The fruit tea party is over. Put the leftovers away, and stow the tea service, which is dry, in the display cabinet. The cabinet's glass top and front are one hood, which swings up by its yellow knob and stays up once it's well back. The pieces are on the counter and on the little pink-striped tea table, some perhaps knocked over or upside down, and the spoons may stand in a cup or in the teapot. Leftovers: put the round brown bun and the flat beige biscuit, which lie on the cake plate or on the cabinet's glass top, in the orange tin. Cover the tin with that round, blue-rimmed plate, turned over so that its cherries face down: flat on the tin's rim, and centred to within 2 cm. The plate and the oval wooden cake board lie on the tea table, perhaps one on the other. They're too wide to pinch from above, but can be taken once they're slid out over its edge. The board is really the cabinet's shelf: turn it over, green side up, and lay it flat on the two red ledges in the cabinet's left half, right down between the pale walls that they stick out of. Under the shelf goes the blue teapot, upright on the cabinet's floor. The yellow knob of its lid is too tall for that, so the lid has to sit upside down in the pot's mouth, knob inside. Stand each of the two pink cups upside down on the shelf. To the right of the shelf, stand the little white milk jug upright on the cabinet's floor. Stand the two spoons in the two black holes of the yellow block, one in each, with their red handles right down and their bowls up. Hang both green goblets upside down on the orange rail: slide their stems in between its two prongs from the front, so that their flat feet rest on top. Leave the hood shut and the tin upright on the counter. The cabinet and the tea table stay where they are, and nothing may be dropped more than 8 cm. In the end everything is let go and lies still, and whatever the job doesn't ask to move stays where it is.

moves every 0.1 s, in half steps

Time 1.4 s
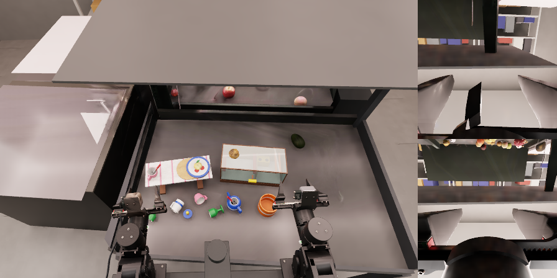C555 R565683337495507600400501495084 L439688333491510599400503491084

R494504502496498500479
R488506503494496500479
R486508505490496499489
R486504507490496499500
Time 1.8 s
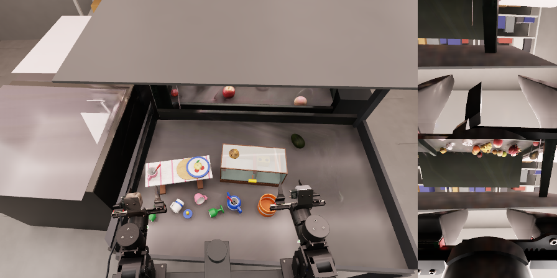C555 R562688338491514599400501491064 L439688333491510599400503491084

R479502511488494499500
R471496514488492499500
R463496520486490499500
R459500524484488501500
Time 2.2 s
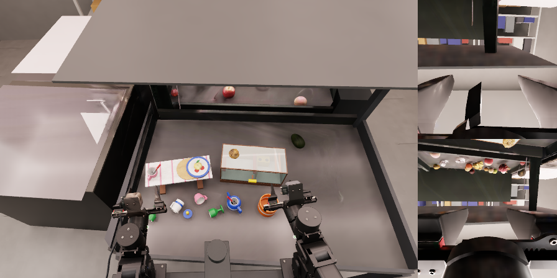C555 R555694340484529594401502483064 L439688333491510599400503491084

R454502528484488501500
R450504529486490499500
R448506533486490499500
R448508537486490499500
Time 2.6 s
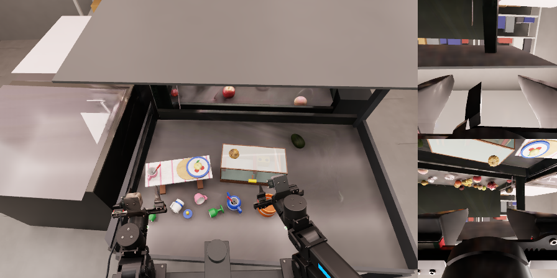C555 R546700343477544587403501474064 L439688333491510599400503491084

R444510541486490499500
R440512541486490497500
R462498532494496500500
R464502534496496500500
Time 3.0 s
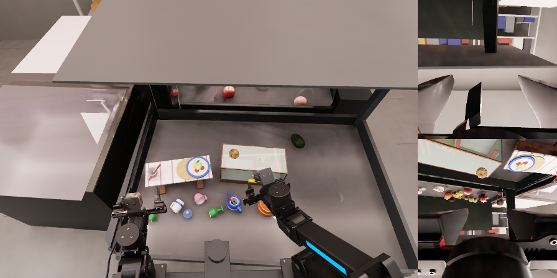C555 R537706347473554579405501467064 L439688333491510599400503491084

R452512540492494498500
R456508536492494500500
R456508538494496500500
R446518541490494497500
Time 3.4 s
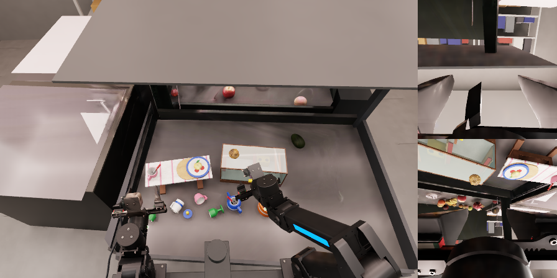C555 R529711352471562573407501463064 L439688333491510599400503491084

R450518537492494498500
R452518540492494500500
R446524543490492497500
R444524541490492497500
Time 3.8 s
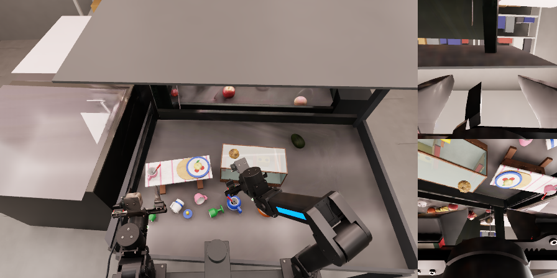C555 R520718357470569566409500458064 L439688333491510599400503491084

R446528539490492497500
R444530543490494497500
R444532543490494495500
R444534541490494495500
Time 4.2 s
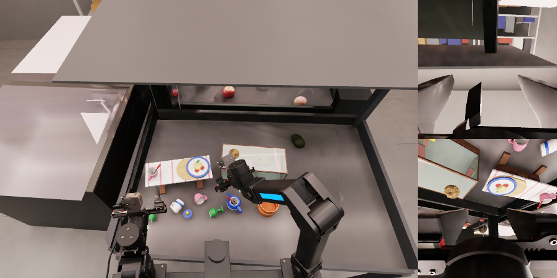C555 R511725363469575559411500454064 L439688333491510599400503491084

R444536543490494495500
R444536543490492495500
R446538543492492496500
R446542543492494496500
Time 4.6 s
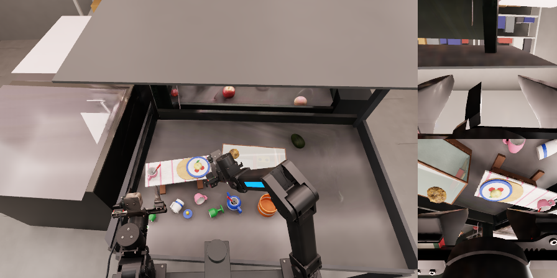C555 R501733370470580552413500450064 L439688333491510599400503491084

R448542543492494496500
R450542545492494496500
R450544545492494496500
R454542542492494496500
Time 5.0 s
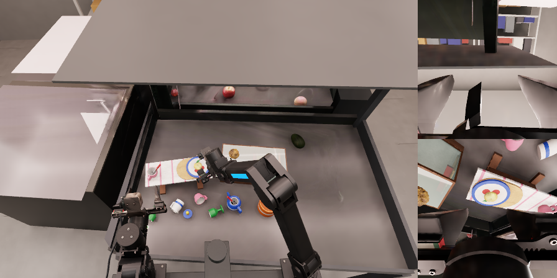C555 R492742378470583547415500447064 L439688333491510599400503491084

R456546542494494496500
R460544544494496496500
R466540536496496496500
R474532531
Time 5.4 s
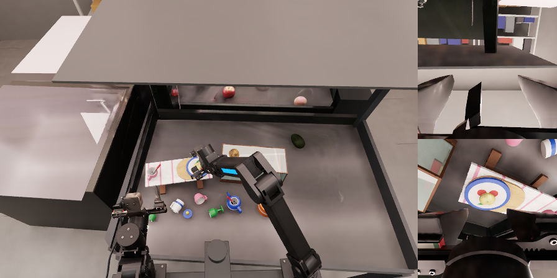C555 R486750384472586543417500445064 L439688333491510599400503491084

R480528529
R485524527498498500500
R487520523
R493512518
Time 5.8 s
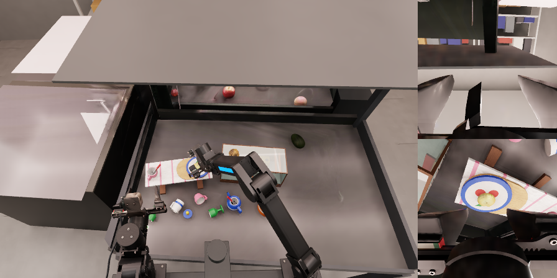C555 R483753387472586541417500444064 L439688333491510599400503491084

R493512516
R493512518
R493514520
R495514518
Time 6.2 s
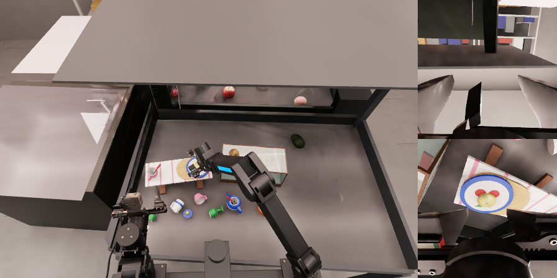C555 R482755389472586541417500444064 L439688333491510599400503491084

R495510516
R495510514
R495508514
R497508512
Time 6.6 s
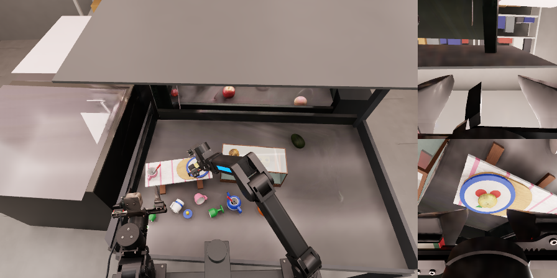C555 R482756390472587541417500444064 L439688333491510599400503491084

R497504510
R497504510
R495504510
R498504508
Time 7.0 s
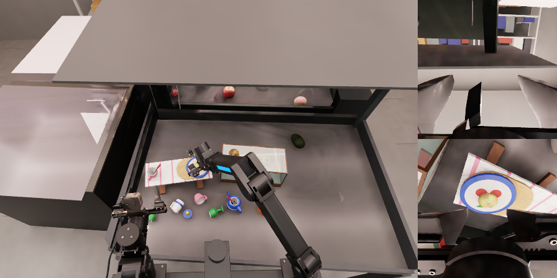C555 R482757391472586542417500444064 L439688333491510599400503491084

R500502504
hold
hold
hold
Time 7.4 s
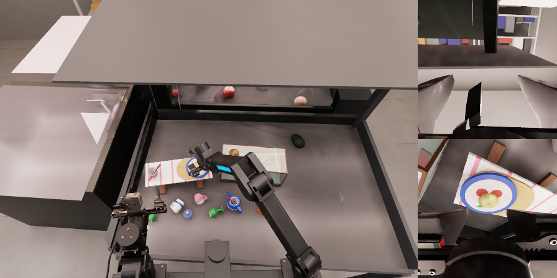C555 R482757391472586542417500444064 L439688333491510599400503491084

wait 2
R498506504
R496512506
R493520510500502498500
R489526511
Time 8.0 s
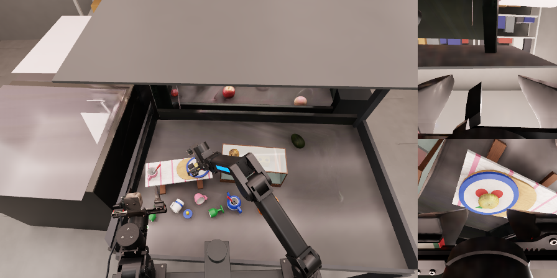C555 R481760393471586542417500444064 L439688333491510599400503491084

R489532511
R489536511498504498500
R493532512
R495526510
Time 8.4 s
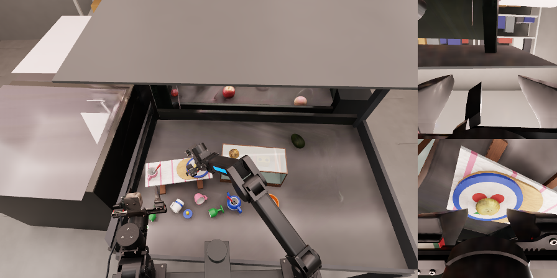C555 R478766395472586542417500444064 L439688333491510599400503491084

R498516506
R500510504
R502504502
hold
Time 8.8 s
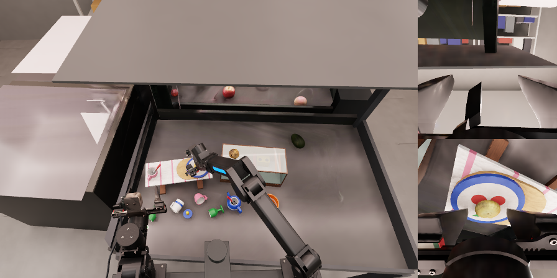C555 R478767396472587542417500444064 L439688333491510599400503491084

R504502500500502500464
R502502500500502500464
R502502500500502500478
R502502498500502498488
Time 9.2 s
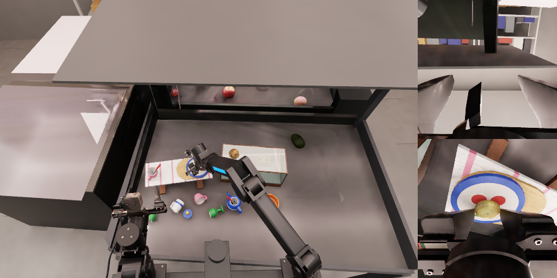C555 R478767396472586542417500445041 L439688333491510599400503491084

R502500500500502498488
R502502498500500500488
R500490498
R500478498
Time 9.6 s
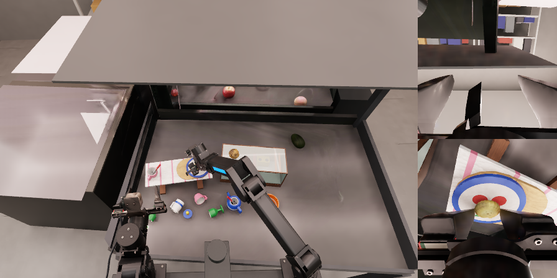C555 R479767396473587542416500445041 L439688333491510599400503491084

R506460498498502500490
R508444500
R531448490496510500490
R551460475490518499490
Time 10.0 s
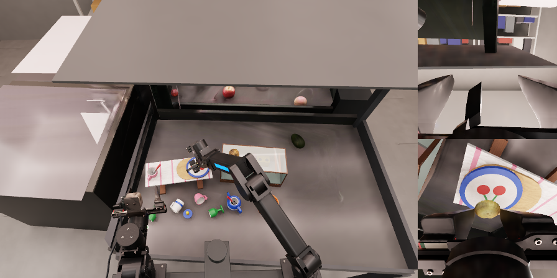C555 R482759394474588541414499448041 L439688333491510599400503491084

R568480470486522497490
R572490470486524497490
R574494470488526499490
R572498470488526499490
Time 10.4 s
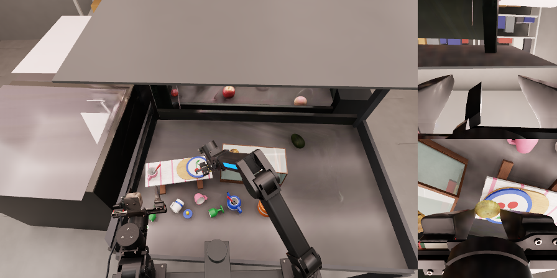C555 R496758387482592535408497462041 L439688333491510599400503491084

R568500472490526499490
R568502472490524499490
R543498484494516500490
R543500486494516502490
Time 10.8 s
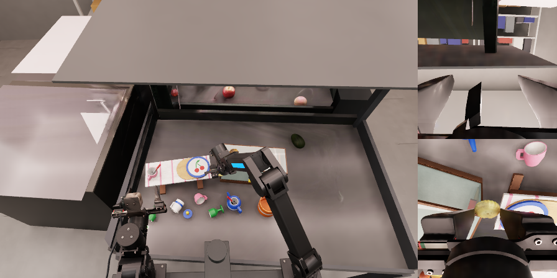C555 R507759382487594532403495475041 L439688333491510599400503491084

R553504477492520502490
R568508470488524499490
R545502480492518500490
R541502480494516502490
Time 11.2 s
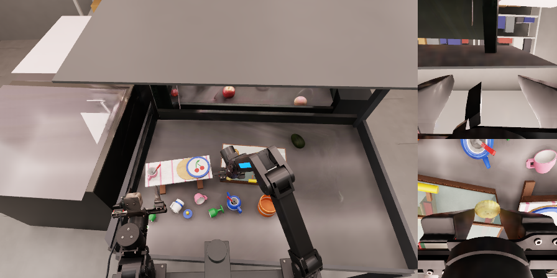C555 R517760377492596527401495488041 L439688333491510599400503491084

R554508473492520502490
R568512470488524501490
R545506482492518502490
R541506480494516502490
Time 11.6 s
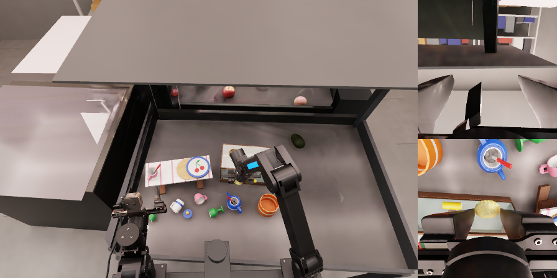C555 R528763373495597522400495501041 L439688333491510599400503491084

R552510473492520502490
R564516467488524501490
R547508480492518502490
R543508480492516502490
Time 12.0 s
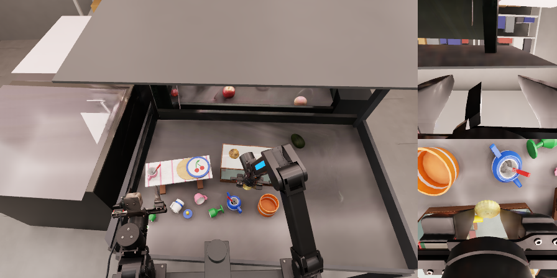C555 R538766367498599516401496514041 L439688333491510599400503491084

R549512475492518502490
R564518467488524501490
R545512478492516502490
R543516476492516502490
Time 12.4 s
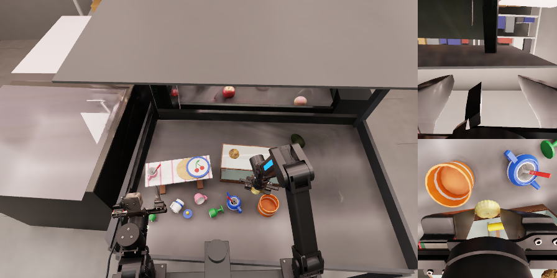C555 R548769363499599511404497526041 L439688333491510599400503491084

R550522471490518501490
R560524465488522499490
R543516474492516500490
R533514480494512502490
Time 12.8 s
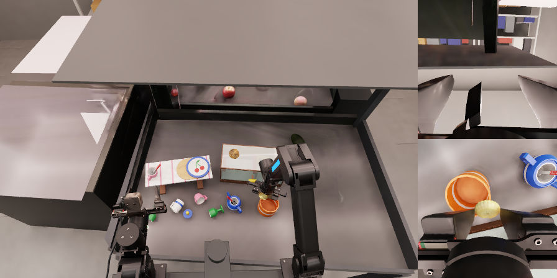C555 R557773358500600505407498537041 L439688333491510599400503491084

R531516484494512502490
R531518482494512500490
R525514483494508500490
R519510487496506500490
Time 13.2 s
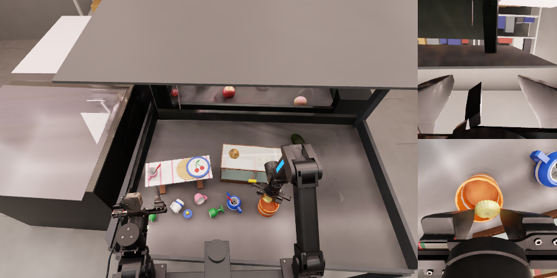C555 R563776356501600502410500543041 L439688333491510599400503491084

R517508489496506500490
R511504491
R509504490
R508508492498504502490
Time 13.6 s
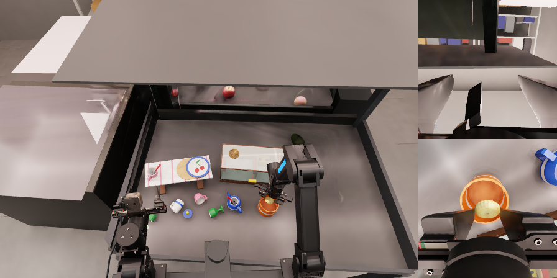C555 R565778355501600501411500546041 L439688333491510599400503491084

R509510490
R508510492496504502490
R504506496
R502502496
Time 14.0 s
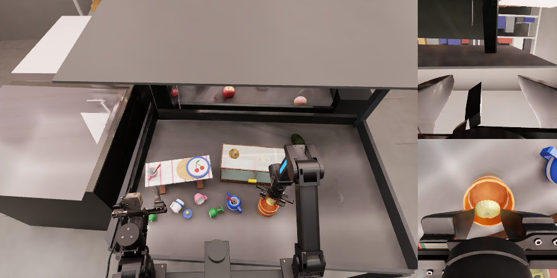C555 R566780354500600500412500547041 L439688333491510599400503491084

R498498496
R498496498
R498498498
hold
hold
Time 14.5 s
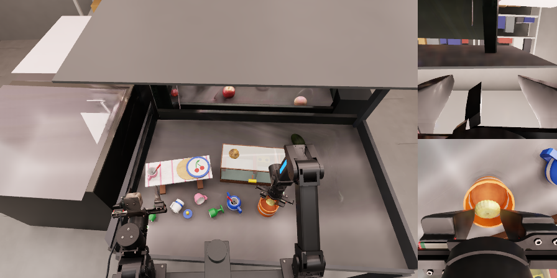C555 R566780354500600499412500547041 L439688333491510599400503491084

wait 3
R500504500
R500512500
R498520502
R498524502
R498524504502498500490
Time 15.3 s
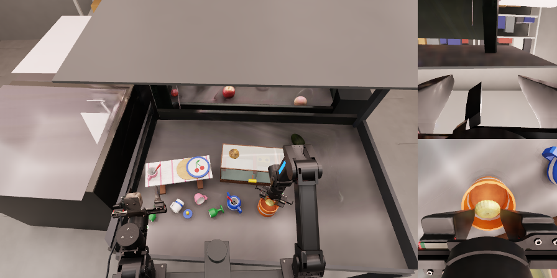C555 R566783354500600499412500548041 L439688333491510599400503491084

R498524504
R498526502
R498524500
R498520500
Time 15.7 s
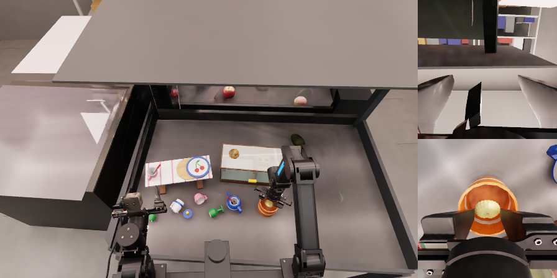C555 R566787354500600500412500547041 L439688333491510599400503491084

R498518500
R498518500
R500518498
R500518500
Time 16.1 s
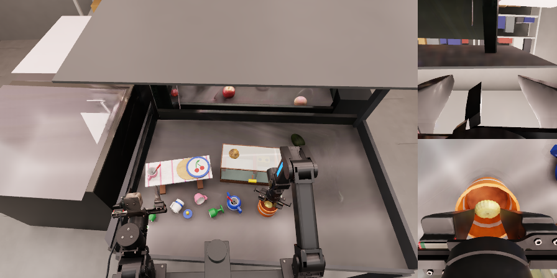C555 R566790354500600500412500547041 L439688333491510599400503491084

R500514500
R500510500
R500506498
R500504498
